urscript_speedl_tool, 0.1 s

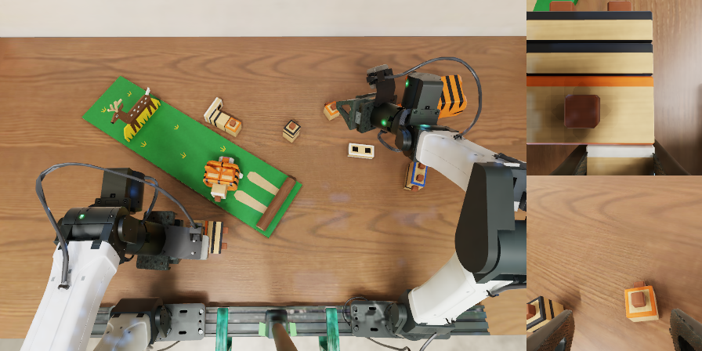R 207 674 413, -53 55 65, 84 31 44, 60. L -159 669 85, 37 93 4, -5 7 -100, 31. Camera 784, 0 95 33, 100 0 0

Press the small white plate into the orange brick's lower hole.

speedl(in_tool([-0.084, 0.012, 0.009, -0.14, 0.17, -0.60]), a=5) # right
rq_move(91) # right
speedl(in_tool([-0.047, 0.011, 0.136, -0.35, -0.14, 0.12]), a=5) # left
rq_move(255) # left
